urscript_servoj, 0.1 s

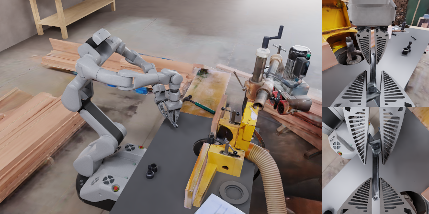R joints 44 -22 -106 -88 10 -20 75, 508 -8 138, 0 0 -100, 71 71 0, 18. L joints 66 55 11 -139 -46 39 -3, 458 36 141, 60 -62 -51, -72 -69 0, 39. Camera 955 -1459 1288, -29 77 -56, 94 35 0
servoj([0.7730, -0.3807, -1.8517, -1.5389, 0.1767, -0.3424, 1.3015]) # right
rq_move(217) # right
servoj([1.1440, 0.9574, 0.1839, -2.4308, -0.8042, 0.6851, -0.0459]) # left
rq_move(173) # left

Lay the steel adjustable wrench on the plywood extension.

rq_move(255) # right
servoj([1.1304, 0.9475, 0.2079, -2.4111, -0.7863, 0.6714, -0.0471]) # left
rq_move(170) # left
